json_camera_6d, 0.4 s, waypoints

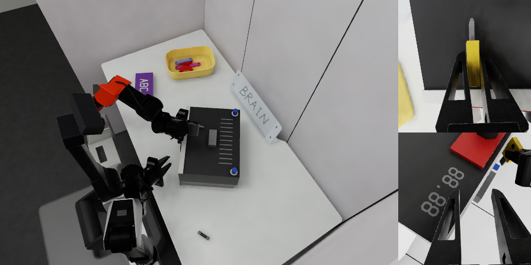R -118 113 1114, 53 -45 72, -14 -88 -46, 26. L -25 -29 1180, 67 2 74, -19 97 14, 10. Camera 1157, 0 -51 -86
{"right": {"position": [-0.118, 0.113, 1.114], "rotation": [-0.838, -0.144, 0.526, -0.135, -0.880, -0.456], "gripper": 0.026}, "left": {"position": [-0.025, -0.029, 1.180], "rotation": [0.720, 0.234, -0.654, -0.189, 0.972, 0.141], "gripper": 0.010}}

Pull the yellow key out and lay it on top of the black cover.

{"right": {"position": [-0.118, 0.113, 1.114], "rotation": [-0.837, -0.143, 0.528, -0.137, -0.880, -0.455], "gripper": 0.026}, "left": {"position": [-0.023, -0.029, 1.184], "rotation": [0.721, 0.240, -0.650, -0.190, 0.971, 0.148], "gripper": 0.000}}
